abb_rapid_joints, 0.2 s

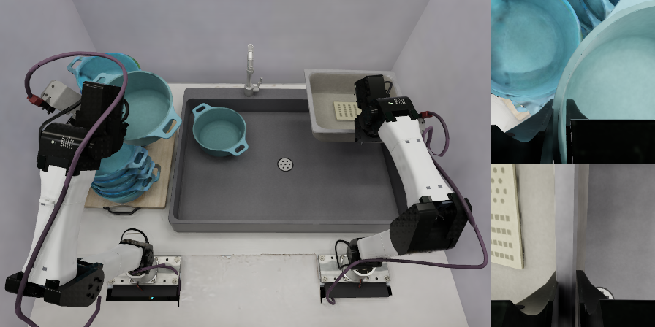R joints 5 82 81 -66 28 100, 330 -319 242, 38 -44 -82, -91 0 -42, 13. L joints -13 65 96 -79 -38 -58, 238 333 377, 65 49 -59, 75 -57 35, 10. Camera -190 30 975, 50 -2 -87, -1 -100 2
T_ROB_R: MoveAbsJ [4.9,81.6,80.9,-66.4,28.4,99.7], vmax, fine, tool0;
T_ROB_R: g_MoveTo 12.8;
T_ROB_L: MoveAbsJ [-13.3,64.5,96.0,-79.0,-37.6,-57.7], vmax, fine, tool0;
T_ROB_L: g_MoveTo 9.9;

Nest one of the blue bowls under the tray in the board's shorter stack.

T_ROB_R: g_MoveTo 0.0;
T_ROB_L: MoveAbsJ [-0.4,64.9,100.8,-76.0,-29.5,-44.2], vmax, fine, tool0;
T_ROB_L: g_MoveTo 0.0;
